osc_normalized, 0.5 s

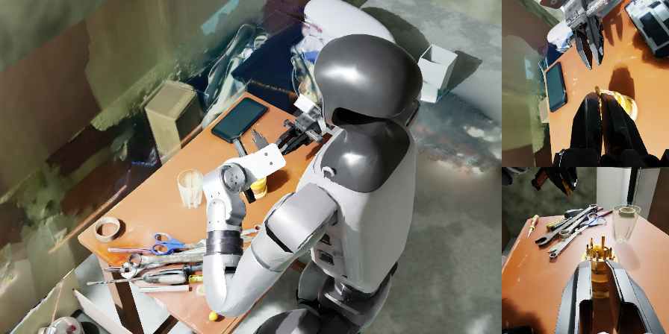R 223 -127 88, 19 97 -12, 98 -20 -2, 12. L 210 -42 138, 14 -85 -52, -74 26 -62, 3. Camera -278 606 1049, 41 -52 -75, -79 -61 -1

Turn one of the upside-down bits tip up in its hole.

[0.051, -0.019, -0.081, -0.106, 0.016, -0.070, 0.73, 0.015, -0.037, 0.001, 0.313, -0.025, 0.110, 1.00]
